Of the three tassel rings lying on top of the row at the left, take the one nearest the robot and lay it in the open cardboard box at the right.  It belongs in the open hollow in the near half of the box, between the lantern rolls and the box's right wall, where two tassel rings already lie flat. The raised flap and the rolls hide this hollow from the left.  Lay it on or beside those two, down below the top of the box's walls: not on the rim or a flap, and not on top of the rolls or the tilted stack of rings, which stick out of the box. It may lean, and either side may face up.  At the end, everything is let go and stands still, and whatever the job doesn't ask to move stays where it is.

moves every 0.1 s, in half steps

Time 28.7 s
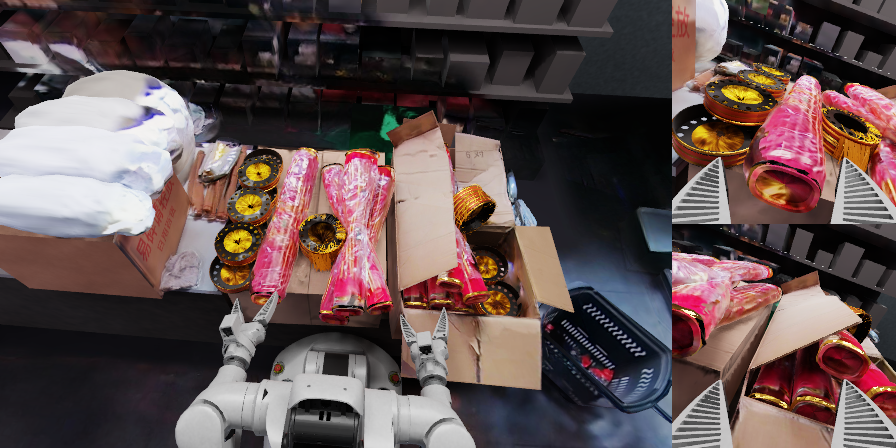C556 R569793368508539592595469505119e554745205 L439792380506537593595470506119e442749216

L484470503506506513483
L467440504511514530483
L464428506514518535493e417476490
L468432508514518535500e408470492
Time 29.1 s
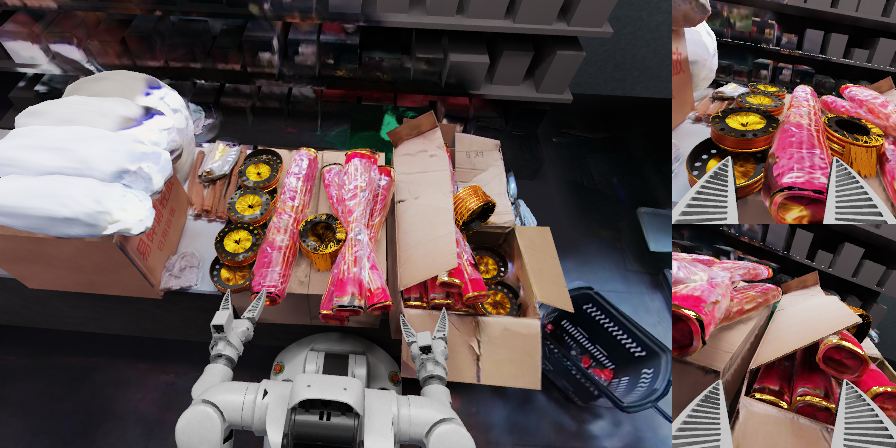C556 R569793368508539592595469505119e554745205 L433783380507532594599486498100e435747215

L470446514514518535500
L468458518514518533500
L462472523514518533500
L458482527515518534500e434504523
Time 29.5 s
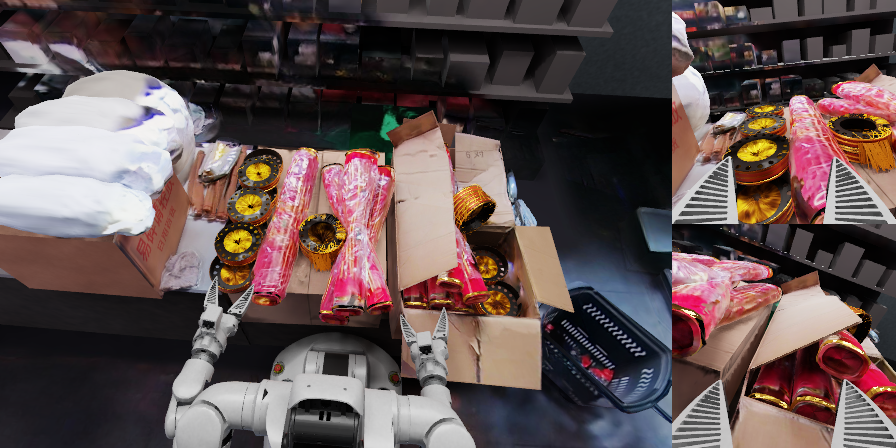C556 R569793368508539592595469505119e554745205 L423773384512525596598515484100e421746217

L454496532515518534500e429510530
L457506536514518535500
L454508538514518535500
L452508539515518534500
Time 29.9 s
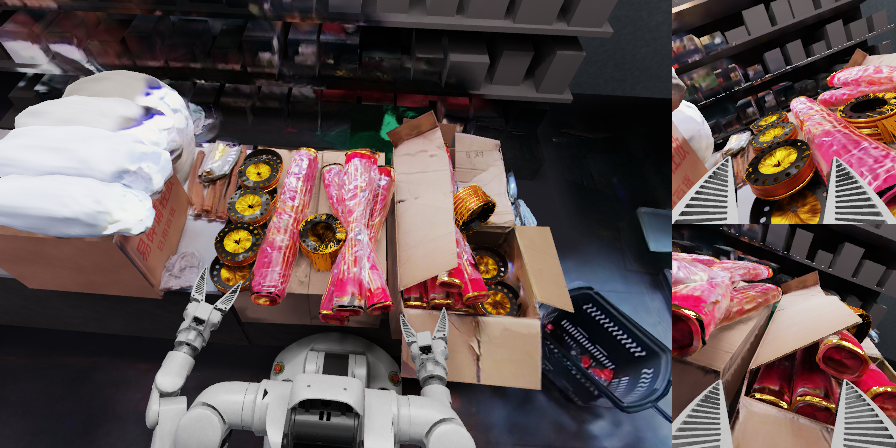C556 R569793368508539592595469505119e554745205 L413775391518520596588541475100e409749224

L449508539515518534500
L451508538515518534500
L452508539514518535500
L452508539514518535500
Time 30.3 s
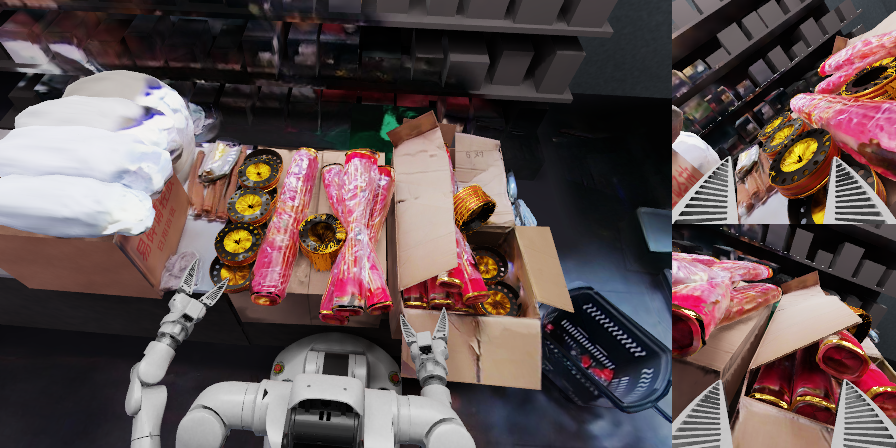C556 R569793368508539592595469505119e554745205 L403777398525516595574561470100e400753233

L456508538515518534500
L456510538516518536500
L459512539515518537500
L461512537514518535500
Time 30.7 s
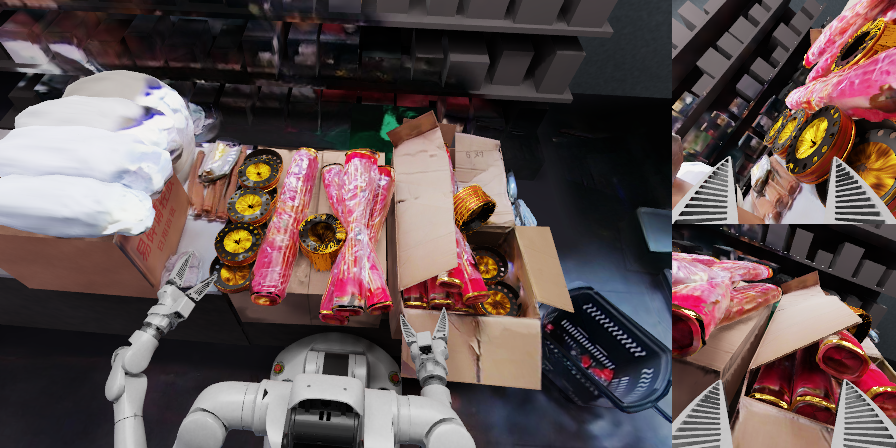C556 R569793368508539592595469505119e554745205 L393781406534515593549582469100e389756248

L465512536515518534500
L468512537515516534500
L474514537515516534500
L478514536515518534500
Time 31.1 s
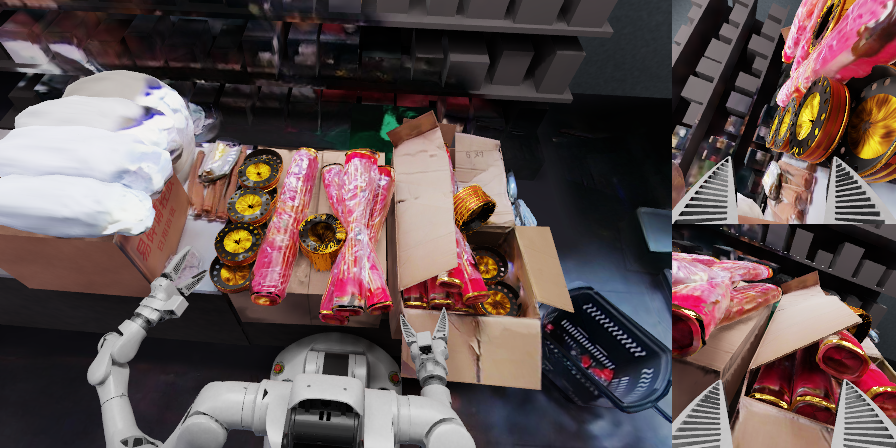C556 R569793368508539592595469505119e554745205 L387786412541516590523594473100e383757263

L488504523511512520500
L489500522510510515500
L489512522509510521500
L489506522509510521500
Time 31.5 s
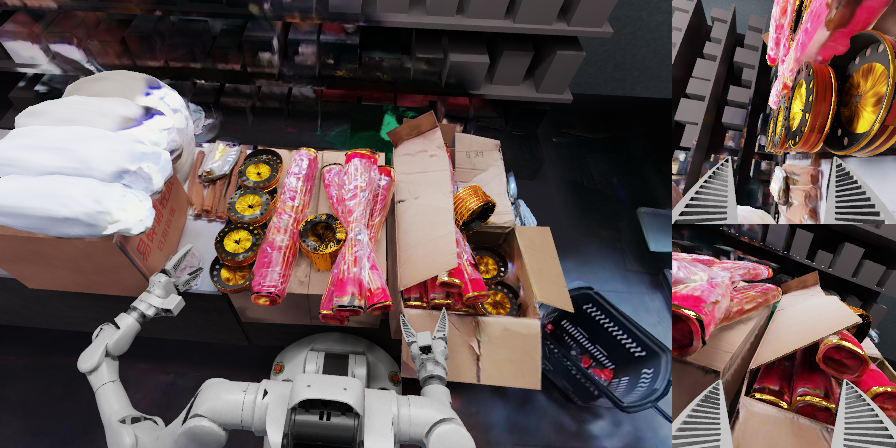C556 R569793368508539592595469505119e554745205 L384789416545517588507597478100e380757274

L494496515506506511500
L496496514506506508500
L496506511506506511500e483474524
L497502513506506511500e480468519
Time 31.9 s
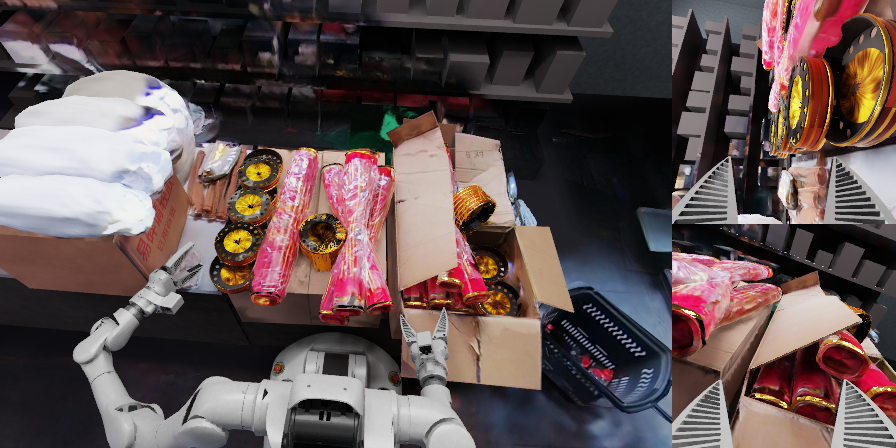C556 R569793368508539592595469505119e554745205 L384790419548516586499598482100e378755280

L491508508502504512500
L492506506502504509500
L496504508505504509500
L498502510505504509500e485468520
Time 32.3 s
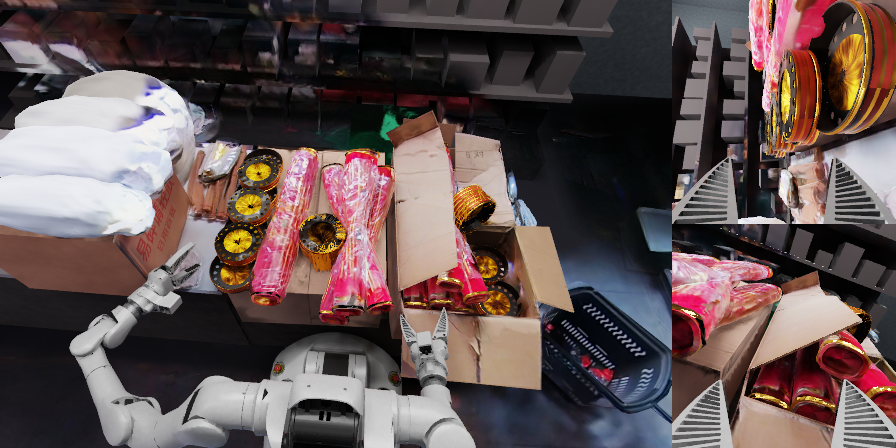C556 R569793368508539592595469505119e554745205 L382792420548518586492598483100e376752283

L499498506503504503500e482460512
L490506500
L493504501
hold
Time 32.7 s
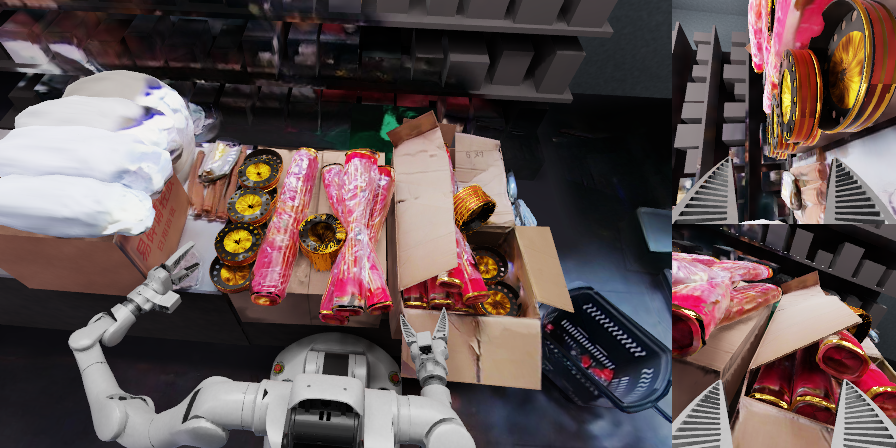C556 R569793368508539592595469505119e554745205 L382791421550518585491598485100e374748285

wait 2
L517516520501502502500
L533532540501506502500
L532524546503506500500e500490562
L530512553503506500500e501486564
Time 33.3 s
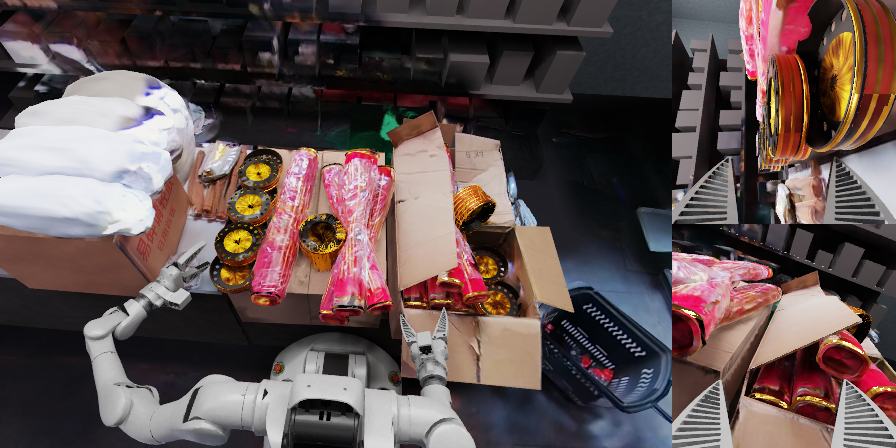C556 R569793368508539592595469505119e554745205 L389800427554519582489598484100e375748294

L524514555
L526506554504502499500
L518502534e505494540
L513496531e503492532
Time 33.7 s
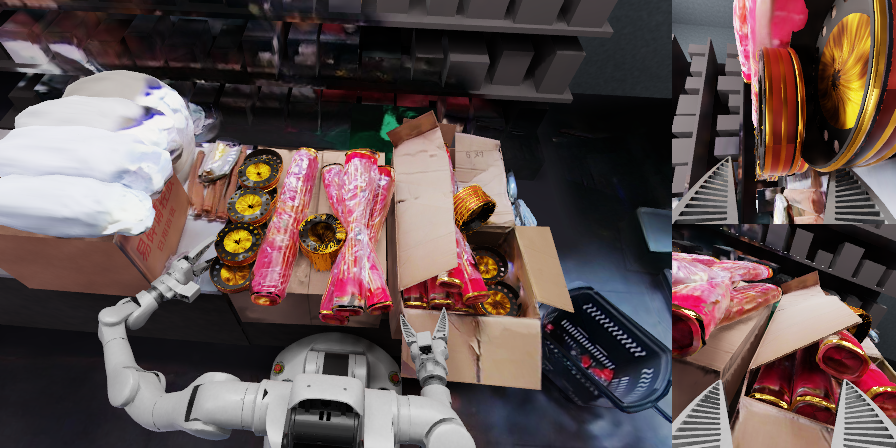C556 R569793368508539592595469505119e554745205 L395803434555519581489598485100e376748303

L507498531
L511498530
L512504524
L509506521
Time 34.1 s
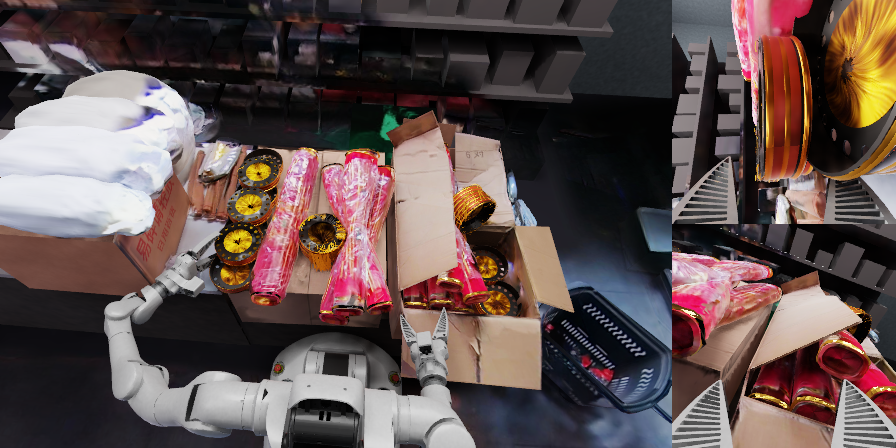C556 R569793368508539592595469505119e554745205 L397804439555518582489598486100e377748307

L508504516
L507500515
L507504512e501494514
L506506511e501492514
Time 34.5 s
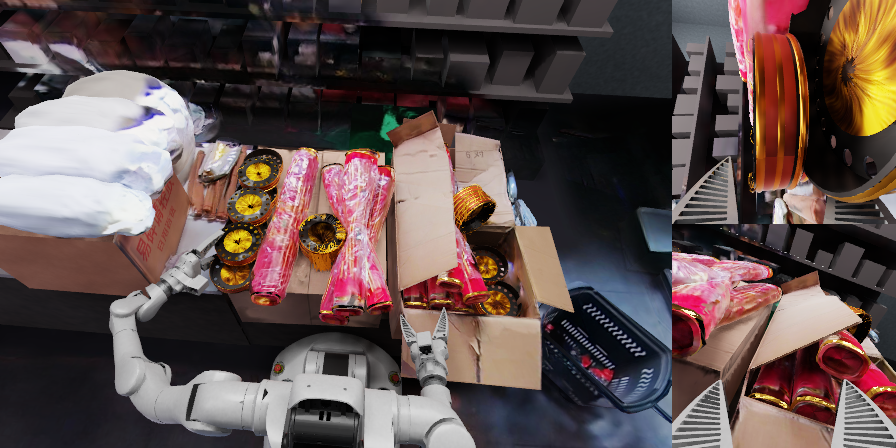C556 R569793368508539592595469505119e554745205 L399805441555518581489598485100e378748309

L499496514
L500496513
L501496507
hold
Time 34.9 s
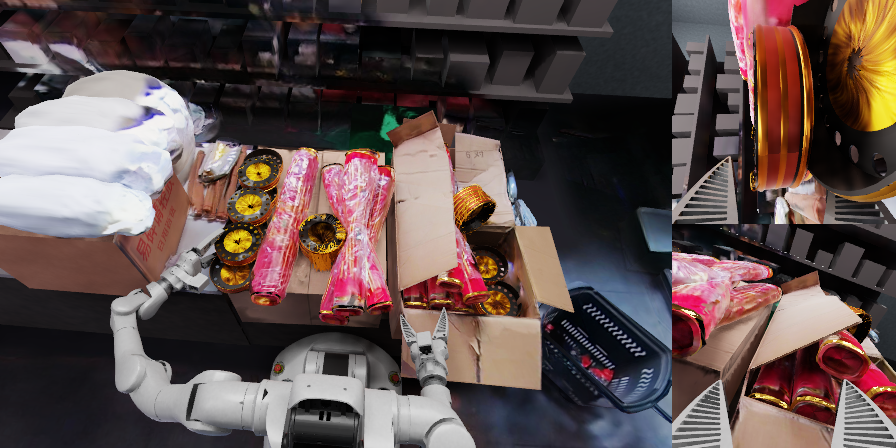C556 R569793368508539592595469505119e553745205 L399805443555518582489598486100e378748311

hold
hold
R504476505507502512488 L500500500500500500460
R508454509512504524488 L500500500500500500460
R513446510514506527495 L500500500500500500460
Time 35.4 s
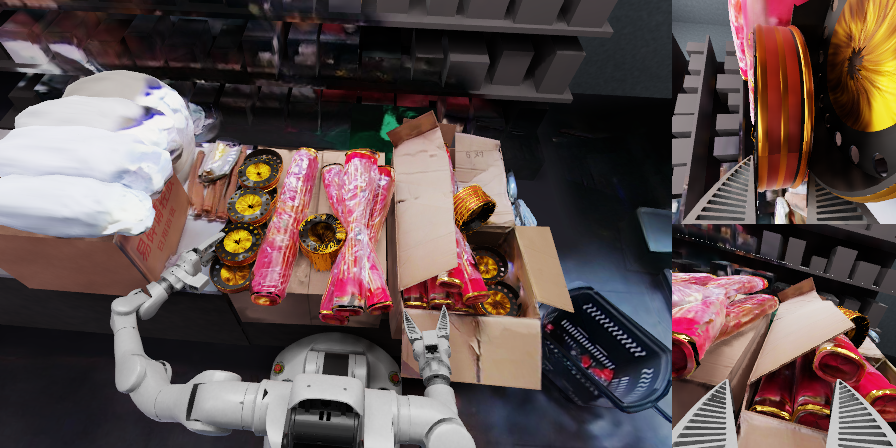C556 R570789369505536593597477503106e551746205 L399805443555518582489598486056e378748311

R513442510516508529500 L500500500500500500460
R513440510516508529500 L500500500500500500460
R513438513517506527500 L500500500500500500460
R513438513517506527500 L497478500500500500460
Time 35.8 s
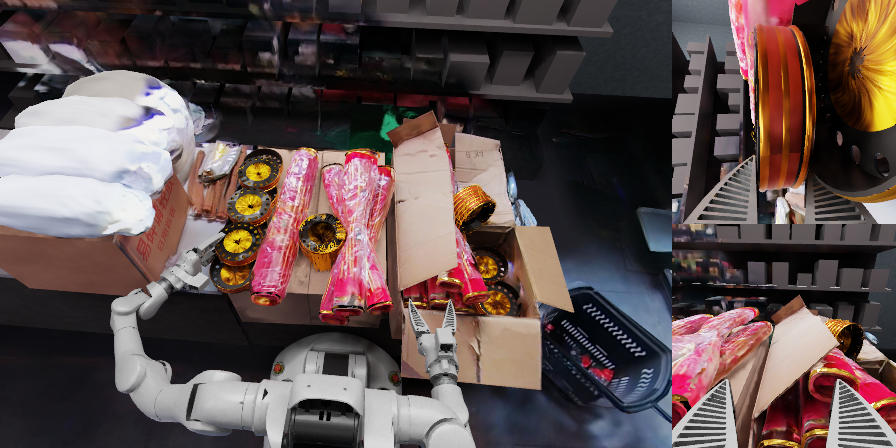C556 R572776371503525597600501497106e544747207 L399804443555518582489598486052e377747310

R515440511517506527500 L494454499
R510448512513506523500e495514509 L496436498
R509456514509504521500e504516507 L499434496e481466477
R503462513508502519500 L501434494e481462480
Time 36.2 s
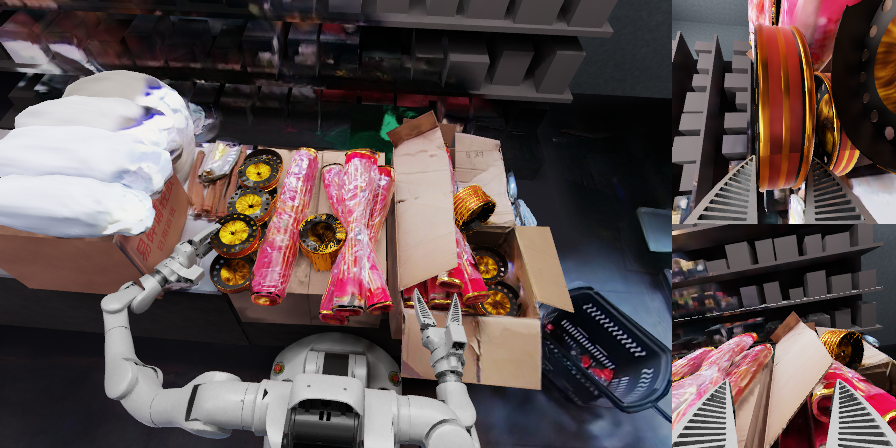C556 R574767373503518598598516494106e542750209 L398792444555516582490599487052e375744306

R499468514508502519500 L499438496
R497470515507502521500 L502432496
R498470517504502520500e517524512 L505434496
R499480511503502513500e524512504 L503464497
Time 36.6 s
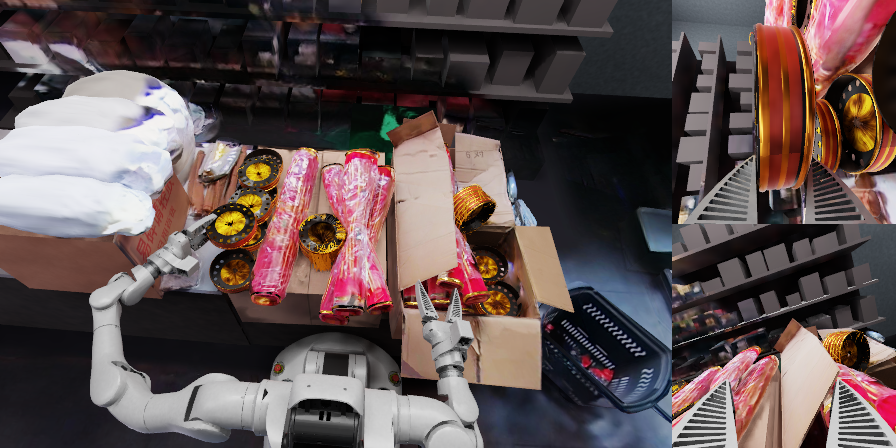C556 R574761376502514599594532493106e542755212 L398777443555517582489598486052e372738301

R490484513502500512500 L522470498
R490480519502500519500 L536452499
R488476523504498520500 L544446497
R493484514502498512500e523522512 L529478497
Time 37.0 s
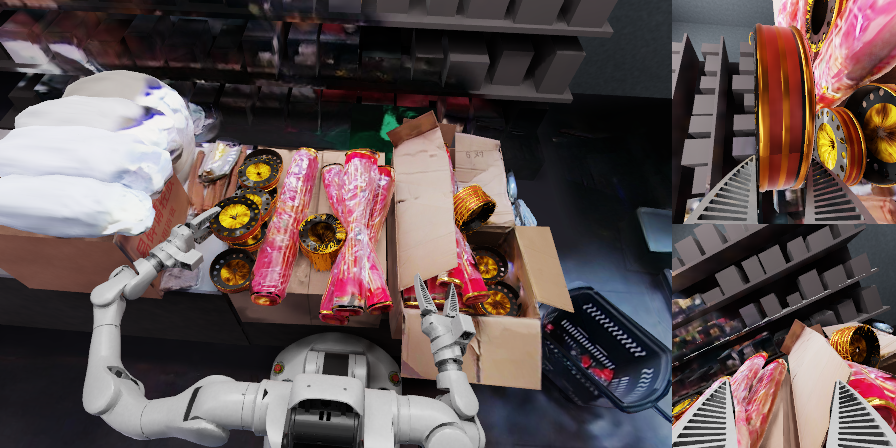C556 R572758379500513599590543494106e545761216 L405767444555517582489598486051e371735296

R491488515500498510500e531522513 L539486497
R485486523498498517500 L557478500
R483486527498498520500 L568472498
R486486517502498512500 L543486499
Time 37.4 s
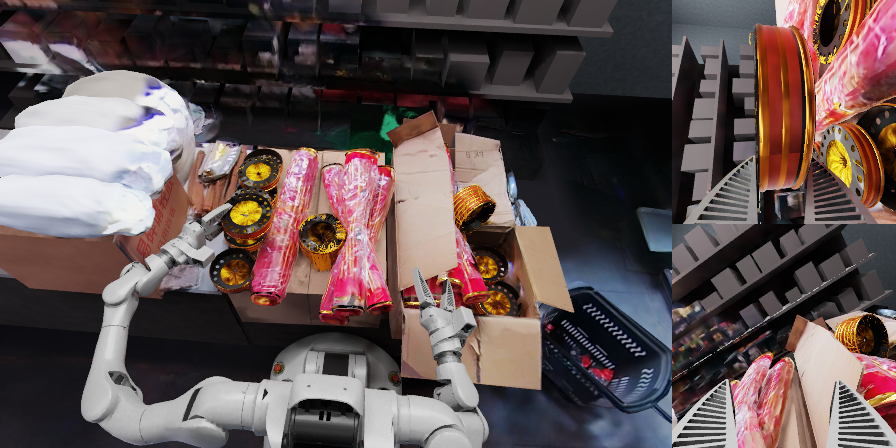C556 R570756383498515599584553494106e551767221 L415763444555518582489598486051e371736293

R486488517500496510500e531522521 L546490499499498498490
R482494522497496518500e545532533 L560486500
R480494529497496518500 L573482497
R488494520499496511500 L544488500
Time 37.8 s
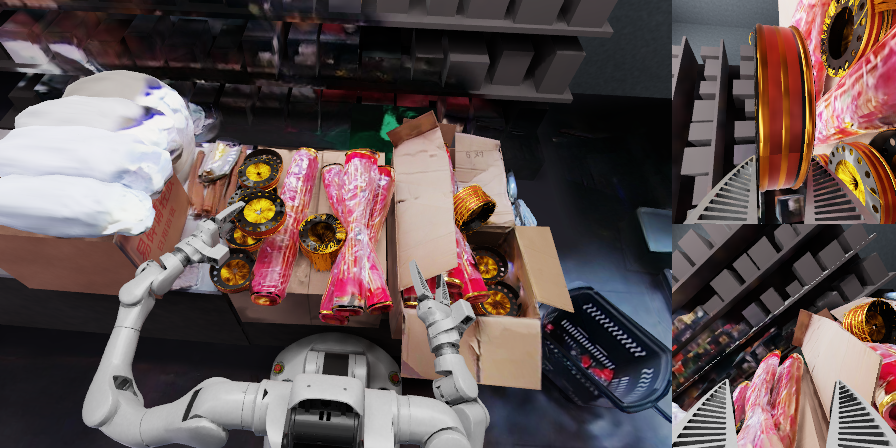C556 R567755387494516599578563495106e557773227 L426760444554518582489598486051e371738291

R488494520499496511500 L546488499
R483498524496496517500 L561488502
R479494528497496518500 L575484500500498500490
R485494520498498510500 L547486500
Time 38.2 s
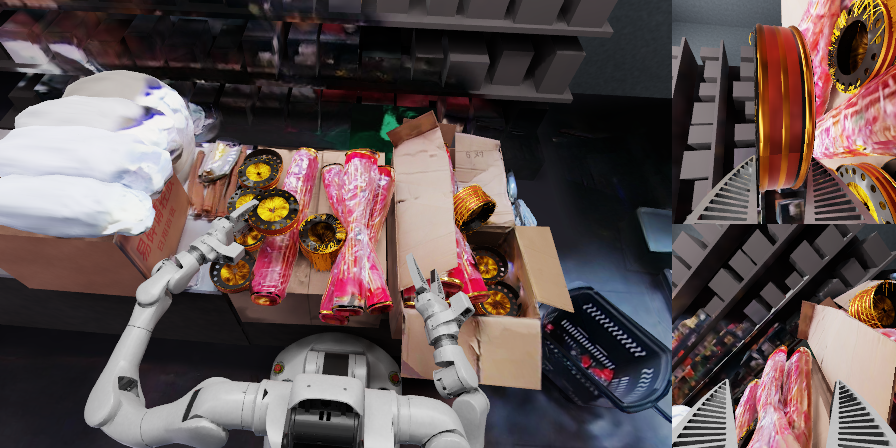C556 R564754391490517598570571495106e561778235 L437758444553518583489598485051e371739292

R485494520497496513500e530514530 L547488500
R479494525497494518500e533516537 L559492503
R483494530497496518500 L572484503
R490494519499498511500 L544484503
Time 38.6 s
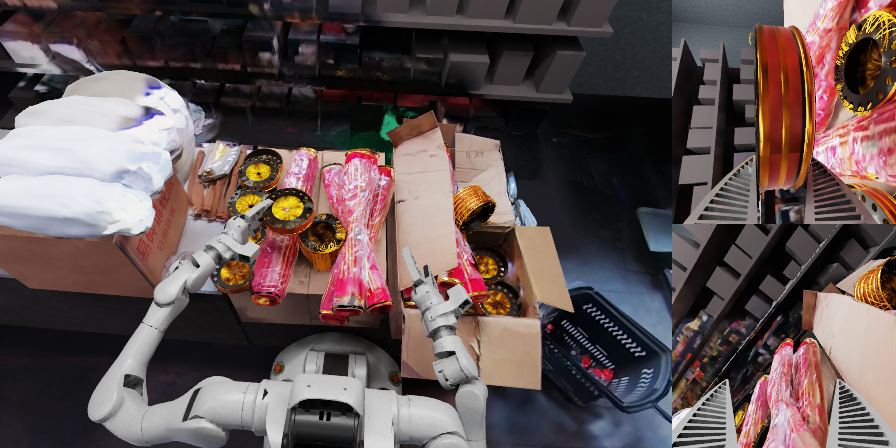C556 R561754396485519597562578494106e566782242 L449757444553519583489598485051e372740294

R488492520499498511500 L545484504
R482496525497496518500 L562492503
R483492530497496521500 L573484504
R490494519497498513500 L543482506
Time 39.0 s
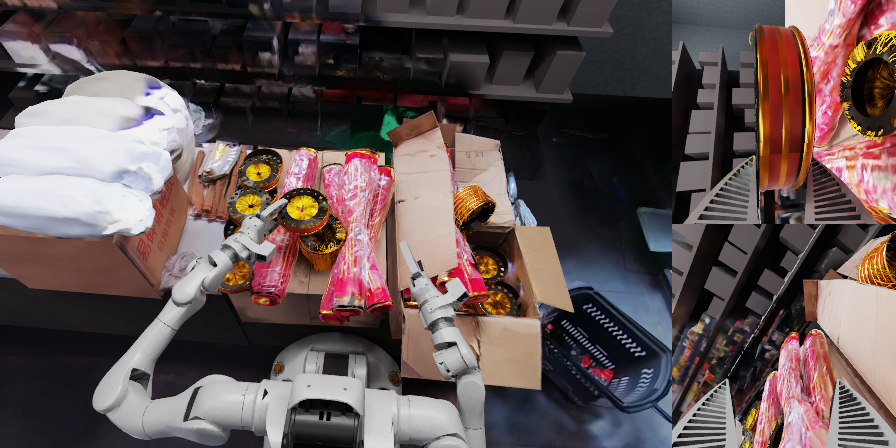C556 R558754400481519596553584494106e568784248 L460757444553519583489598484051e373740299

R488492520499498511500 L543480506
R482494525496496517500 L561492505
R483494530495496519500 L572484506
R491492520497498513500 L542478507
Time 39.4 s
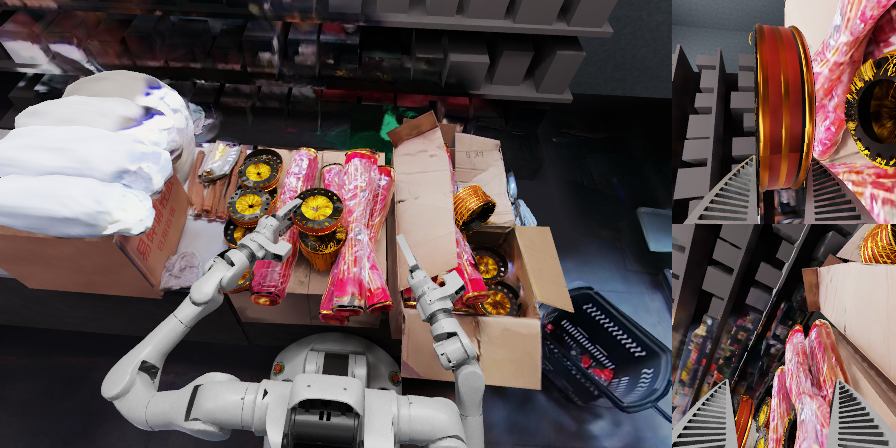C556 R554753404476520595543590492106e570787256 L472756445553519583489598484051e375743306

R490494519497498513500e518502519 L543476509
R482494525497496518500e520502525 L560492507
R481496531495496519500 L572482508
R491496520497498513500 L543476509
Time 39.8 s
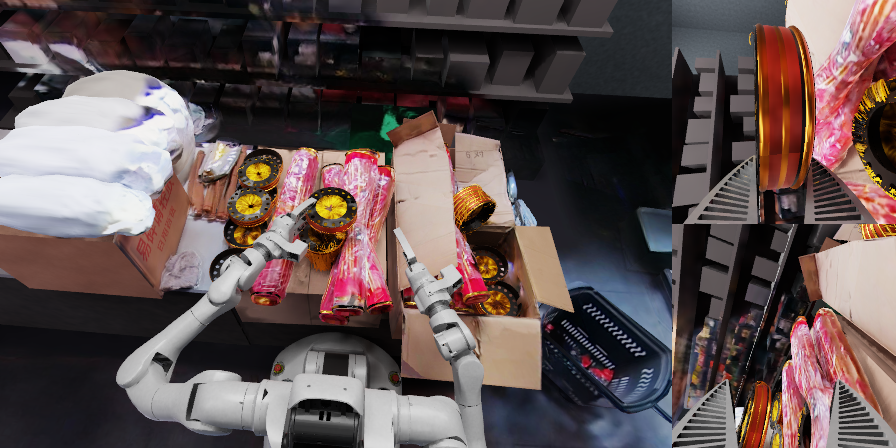C556 R551752408472520594534594491106e572787261 L482757445553520582488598484051e378747313

R489496525497498513500 L545476507
R480498532496496517500e521500532 L562492506
R481494539495498519500e525500537 L575484506
R490496526497498513500 L545478507
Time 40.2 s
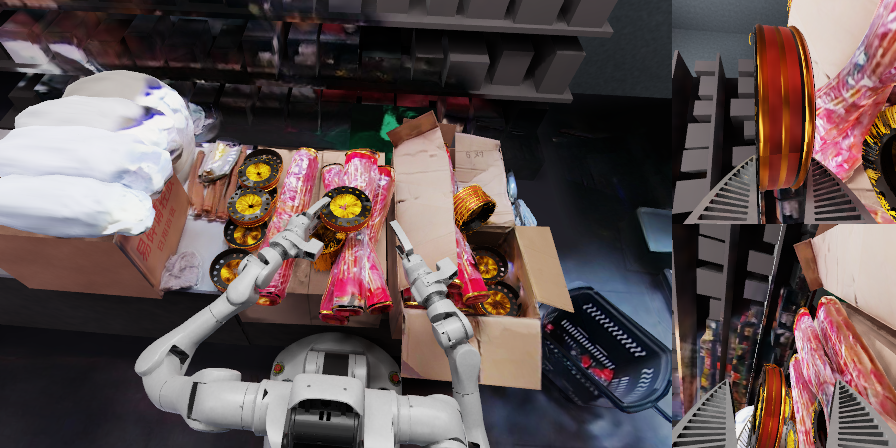C556 R547752415468519593522597488106e575788268 L495756446553519583488598484051e386753322

R488498533496498511500 L546480506
R480502548496498514500 L561492505
R478498552497498515500e519498549 L568488507
R486496537496498511500e528492531 L545486507
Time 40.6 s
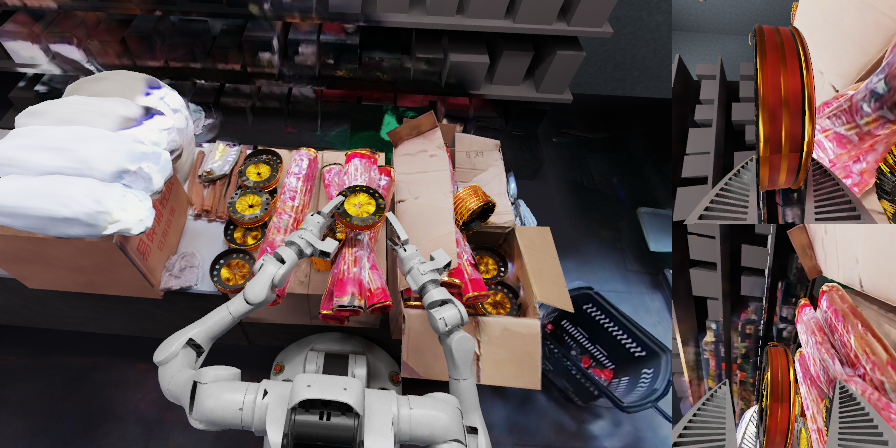C556 R543753423464518591513598486106e576788276 L506755447553519583489598485051e393758329

R494500531497500505500 L536488506
R491502530497500505500 L535494505
R493502529 L535494505
R493500524498500504500e522492518 L528494506
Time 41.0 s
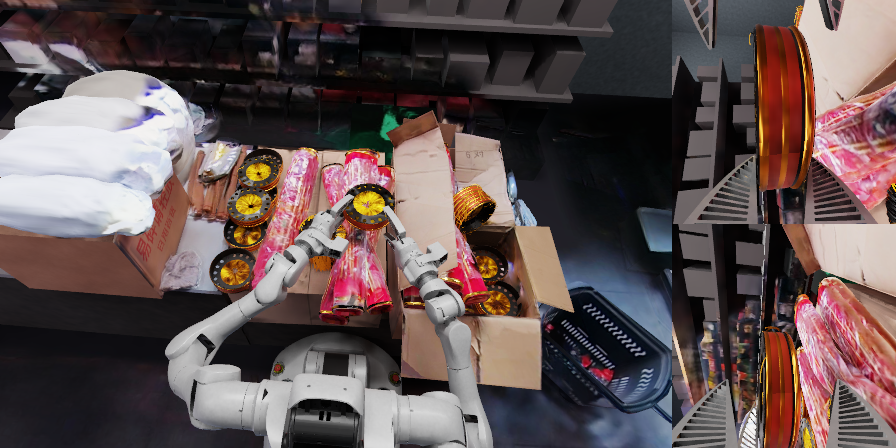C556 R541753428463519591510598483106e578788281 L513755447553519583489598485051e399760333

R495500519e529490513 L521496503
R498502517500500503500 L517496502
R497500513 L515498503
R496502511500498503500 L513498503
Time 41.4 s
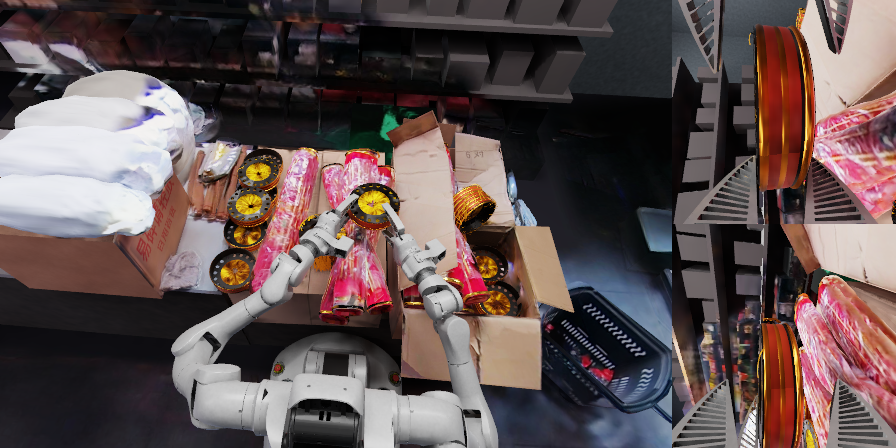C556 R540754431462519591508598483106e581787283 L516754447553518583489598485051e402761335

R495500509e520492509 L510498502
R495500509498500501500e523490509 L511500501
R498502510 L513500503
R498500507498500501500 L508500504
